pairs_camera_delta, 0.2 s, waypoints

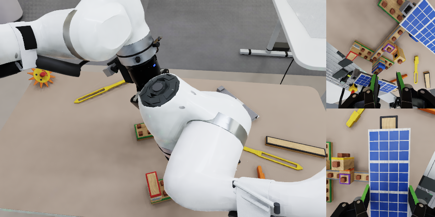R 76 163 646, 25 56 79, 29 74 -61, 72. L -7 3 663, 29 74 61, 53 -65 54, 40. Camera 738, 0 -64 -77

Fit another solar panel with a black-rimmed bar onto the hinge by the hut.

R: position x=+1 y=+5 z=+6 rotation rx=+0.1 ry=+0.8 rz=+1.2 grip=-40 | L: position x=+0 y=+0 z=+0 rotation rx=+0.0 ry=+0.0 rz=-0.1 grip=+1
